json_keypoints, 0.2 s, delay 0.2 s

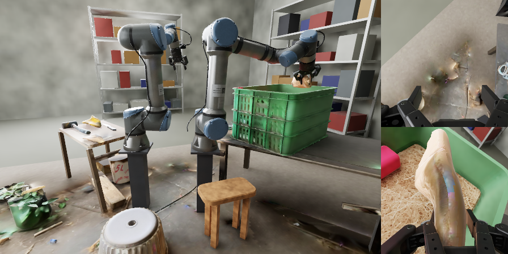R 144 -804 789, 58 -37 -72, -25 -93 27, 45. L 498 -31 854, 35 -19 -92, -44 -90 2, 87. Camera -1091 -140 861, 96 2 -28, 2 -100 0
{"right": {"points": [74.1, -759.8, 875.3, 152.2, -774.2, 779.6, 135.7, -834.6, 797.4]}, "left": {"points": [455.6, -7.9, 963.7, 474.6, -79.2, 854.9, 521.5, 17.4, 852.8]}}

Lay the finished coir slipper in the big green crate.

{"right": {"points": [113.2, -737.2, 861.8, 183.5, -765.5, 767.8, 177.4, -790.6, 774.6]}, "left": {"points": [455.5, -7.9, 963.5, 474.6, -79.2, 854.7, 521.4, 17.4, 852.6]}}
